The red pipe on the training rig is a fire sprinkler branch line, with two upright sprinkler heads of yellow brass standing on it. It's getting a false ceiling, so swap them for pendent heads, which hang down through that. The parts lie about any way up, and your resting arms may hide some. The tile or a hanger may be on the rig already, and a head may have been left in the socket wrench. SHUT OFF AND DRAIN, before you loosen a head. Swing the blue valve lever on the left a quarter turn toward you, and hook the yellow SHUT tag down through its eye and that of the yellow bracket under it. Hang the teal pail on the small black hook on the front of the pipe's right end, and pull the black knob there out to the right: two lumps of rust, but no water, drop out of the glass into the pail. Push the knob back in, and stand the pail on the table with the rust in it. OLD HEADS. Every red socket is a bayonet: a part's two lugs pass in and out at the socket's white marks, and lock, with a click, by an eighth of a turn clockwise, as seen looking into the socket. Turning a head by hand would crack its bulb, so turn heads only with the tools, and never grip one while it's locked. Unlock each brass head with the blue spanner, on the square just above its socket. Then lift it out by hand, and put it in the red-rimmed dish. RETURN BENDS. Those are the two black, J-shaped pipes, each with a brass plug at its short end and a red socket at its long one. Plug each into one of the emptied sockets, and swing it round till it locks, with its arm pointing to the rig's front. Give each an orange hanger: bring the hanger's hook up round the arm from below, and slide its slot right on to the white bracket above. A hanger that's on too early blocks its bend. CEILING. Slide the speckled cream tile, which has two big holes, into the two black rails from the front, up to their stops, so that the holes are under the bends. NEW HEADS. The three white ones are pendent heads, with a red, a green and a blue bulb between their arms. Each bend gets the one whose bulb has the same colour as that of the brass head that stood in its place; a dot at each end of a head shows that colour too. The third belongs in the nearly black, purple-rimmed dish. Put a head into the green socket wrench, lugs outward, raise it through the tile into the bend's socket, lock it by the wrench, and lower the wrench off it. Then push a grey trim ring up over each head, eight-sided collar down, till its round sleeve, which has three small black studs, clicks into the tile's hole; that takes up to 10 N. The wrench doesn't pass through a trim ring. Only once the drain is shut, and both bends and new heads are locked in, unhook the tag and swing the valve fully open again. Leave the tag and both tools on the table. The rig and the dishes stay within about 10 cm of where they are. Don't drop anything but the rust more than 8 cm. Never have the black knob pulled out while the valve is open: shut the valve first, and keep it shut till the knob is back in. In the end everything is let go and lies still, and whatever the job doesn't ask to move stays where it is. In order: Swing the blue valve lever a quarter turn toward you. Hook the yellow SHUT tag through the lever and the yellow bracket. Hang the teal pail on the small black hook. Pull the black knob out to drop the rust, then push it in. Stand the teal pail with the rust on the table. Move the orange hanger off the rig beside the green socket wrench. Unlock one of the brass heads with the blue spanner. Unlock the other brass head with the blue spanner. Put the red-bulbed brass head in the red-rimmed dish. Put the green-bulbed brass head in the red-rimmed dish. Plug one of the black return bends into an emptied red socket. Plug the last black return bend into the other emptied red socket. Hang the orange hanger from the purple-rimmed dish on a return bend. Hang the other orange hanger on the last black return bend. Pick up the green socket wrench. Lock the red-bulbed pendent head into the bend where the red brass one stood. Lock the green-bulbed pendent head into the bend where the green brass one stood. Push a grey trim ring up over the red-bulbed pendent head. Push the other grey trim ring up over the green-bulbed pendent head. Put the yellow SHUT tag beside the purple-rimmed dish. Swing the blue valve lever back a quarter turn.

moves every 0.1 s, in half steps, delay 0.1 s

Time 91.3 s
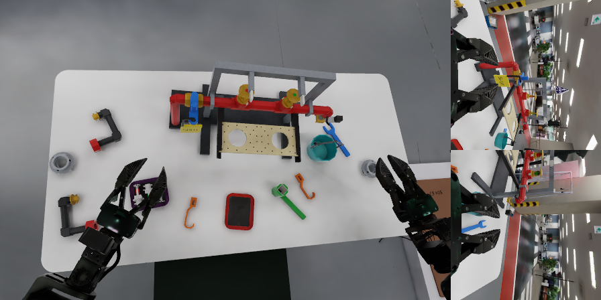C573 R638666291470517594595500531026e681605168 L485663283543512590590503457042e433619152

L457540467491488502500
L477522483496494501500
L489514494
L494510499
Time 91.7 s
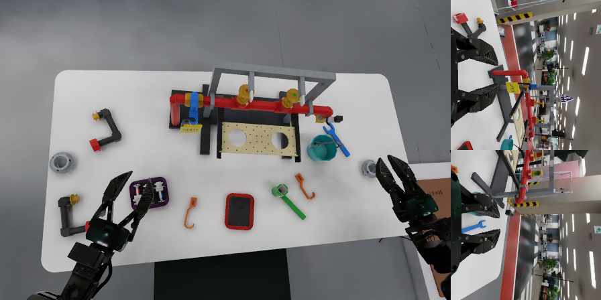C573 R638666291470517594595500531026e681605168 L478668278537516592593502463042e433616148

L494508499
L494510497
L496510497
L496508497
L498506498
L500504500
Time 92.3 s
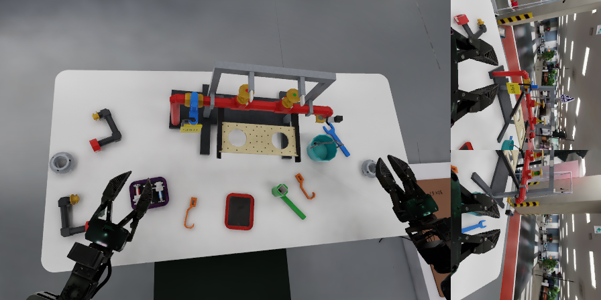C573 R638666291470517594595500531026e681605168 L478669278536516592593502463042e433616148

hold
hold
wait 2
R454496505498502500500
R408492511496502501500
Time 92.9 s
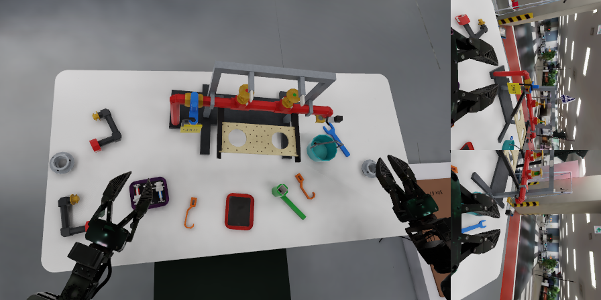C573 R637667291471518594596499530026e681606168 L478669277536517592593502463042e433616148

R369480512497498506500
R363478514497498504500
R359476514497498506500
R361474514497498506500
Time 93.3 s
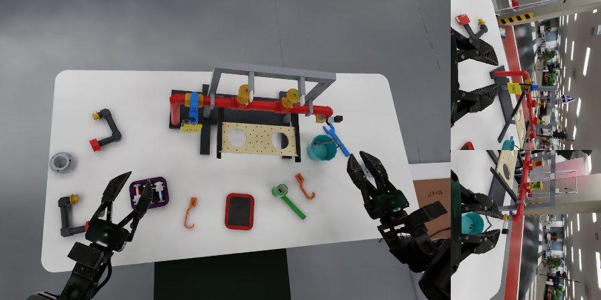C573 R614665294472522593596501529026e678613171 L478669278536517592593502463042e433616148

R369474493501490504500
R381474473506486503500
R411488454504484501500e481526490
R429490446506480501500
